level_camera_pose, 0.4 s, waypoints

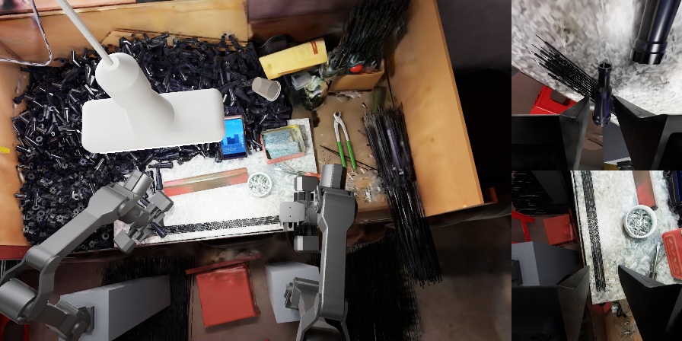R 105 876 97, -32 94 7, 2 -6 100, 34. L -294 986 67, 26 94 -23, 64 1 76, 29. Camera 1006, 0 97 24, 100 0 0
R526719274468594507502494600034 L427746267526594477564501576029

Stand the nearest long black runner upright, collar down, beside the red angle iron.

R526719274468594507502494600036 L426747267526594477564501576023
